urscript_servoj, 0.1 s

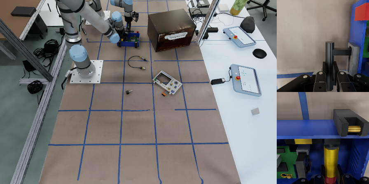R joints 117 -80 138 -161 -74 123, 282 14 41, 2 36 -93, -100 7 0, 22. L joints -110 -98 -130 -42 90 -17, 350 106 47, -1 -1 -100, -6 -100 1, 14. Camera 436 -1136 1006, 0 49 -87, 100 -1 0
servoj([2.0484, -1.3961, 2.4141, -2.8068, -1.2841, 2.1465]) # right
rq_move(192) # right
servoj([-1.9217, -1.7173, -2.2684, -0.7318, 1.5761, -0.2917]) # left
rq_move(215) # left

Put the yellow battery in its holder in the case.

servoj([2.0679, -1.3897, 2.3983, -2.7930, -1.3103, 2.1616]) # right
rq_move(255) # right
rq_move(255) # left
